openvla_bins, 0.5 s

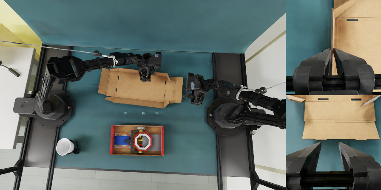R 233 -13 995, -50 15 85, 12 -96 24, 30. L 63 -127 1045, 56 25 79, -9 97 -24, 2. Camera 1026, 0 -24 -97

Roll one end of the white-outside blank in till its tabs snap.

127 132 142 128 126 131 118 128 128 128 128 128 128 0
